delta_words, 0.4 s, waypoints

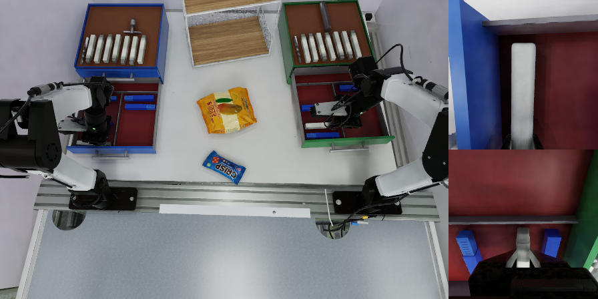R 338 820 399, -31 95 -3, 5 -1 -100, 15. L -416 861 353, -31 94 -16, 2 18 98, 16. Camera 898, 0 94 35, 100 0 0

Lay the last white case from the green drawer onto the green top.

R right 12 up 87 away 23 tipaway 1 cw 12 close 15 L right 14 up 96 away 28 tipaway 2 cw 12 close 15
